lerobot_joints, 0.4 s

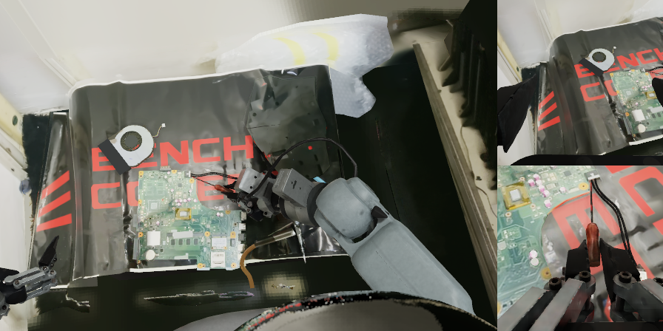R joints -57 72 -2 87 -8 -24 -35, 414 48 11, 35 66 -67, 89 -46 1, 11. L joints 121 -64 -70 -135 -34 25 23, 308 339 269, 80 -21 -56, -26 -97 -2, 92. Camera 123 30 1068, 30 -3 -95, -9 -100 0
{"right_j1.pos": -56.8, "right_j2.pos": 71.7, "right_j3.pos": -2.1, "right_j4.pos": 87.2, "right_j5.pos": -7.8, "right_j6.pos": -23.6, "right_j7.pos": -35.1, "right_grip.pos": 12, "left_j1.pos": 121.4, "left_j2.pos": -64.4, "left_j3.pos": -70.4, "left_j4.pos": -135.0, "left_j5.pos": -34.4, "left_j6.pos": 24.7, "left_j7.pos": 23.1, "left_grip.pos": 100}

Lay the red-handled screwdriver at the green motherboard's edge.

{"right_j1.pos": -57.0, "right_j2.pos": 71.3, "right_j3.pos": -1.9, "right_j4.pos": 89.5, "right_j5.pos": -7.8, "right_j6.pos": -25.4, "right_j7.pos": -35.6, "right_grip.pos": 0, "left_j1.pos": 121.4, "left_j2.pos": -64.4, "left_j3.pos": -70.4, "left_j4.pos": -135.0, "left_j5.pos": -34.4, "left_j6.pos": 24.7, "left_j7.pos": 23.1, "left_grip.pos": 100}
